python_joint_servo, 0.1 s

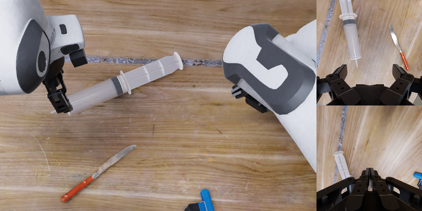R joints 14 8 -10 -128 39 144 -4, 583 -174 192, 21 35 -91, -89 -32 -33, 3. L joints -2 10 -3 -123 -8 135 28, 572 191 193, 4 -11 -99, -95 -33 -1, 85. Camera 83 -23 1047, 47 2 -88, 3 -100 0
right.servo_j([0.236, 0.141, -0.175, -2.237, 0.674, 2.520, -0.076])
right.gripper.move(0.003)
left.servo_j([-0.027, 0.170, -0.044, -2.141, -0.147, 2.355, 0.483])
left.gripper.move(0.085)

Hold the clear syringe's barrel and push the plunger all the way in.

right.servo_j([0.207, 0.252, -0.146, -2.128, 0.781, 2.500, -0.198])
right.gripper.move(0.000)
left.servo_j([-0.030, 0.268, -0.047, -2.054, -0.167, 2.378, 0.450])
